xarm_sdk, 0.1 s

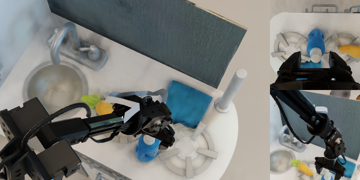R 243 -135 133, 1 -1 -100, 4 100 -1, 53. Camera 38 -194 973, 32 14 -94, 41 -91 0
arm.set_servo_cartesian([243.4, -135.2, 133.4, -179.3, 0.6, 177.5])
arm.set_gripper_position(850)

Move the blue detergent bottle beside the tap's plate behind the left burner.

arm.set_servo_cartesian([244.2, -134.8, 122.5, -178.7, 1.4, 177.6])
